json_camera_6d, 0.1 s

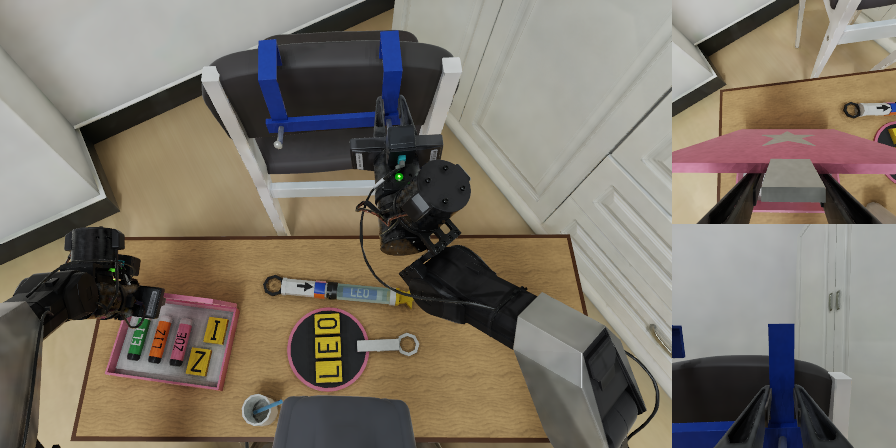R 71 -155 597, -4 -92 39, 100 -6 -3, 22. L -333 134 813, 6 17 98, 99 10 -7, 44. Camera 1276, -2 -41 -91
{"right": {"position": [0.071, -0.155, 0.597], "rotation": [-0.053, -0.392, -0.919, 0.998, -0.055, -0.034], "gripper": 0.022}, "left": {"position": [-0.333, 0.134, 0.813], "rotation": [0.111, -0.980, 0.168, 0.992, 0.099, -0.074], "gripper": 0.044}}

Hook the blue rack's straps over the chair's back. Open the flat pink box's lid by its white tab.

{"right": {"position": [0.071, -0.155, 0.597], "rotation": [-0.052, -0.391, -0.919, 0.998, -0.054, -0.033], "gripper": 0.006}, "left": {"position": [-0.330, 0.111, 0.825], "rotation": [0.114, -0.974, 0.196, 0.992, 0.102, -0.068], "gripper": 0.044}}
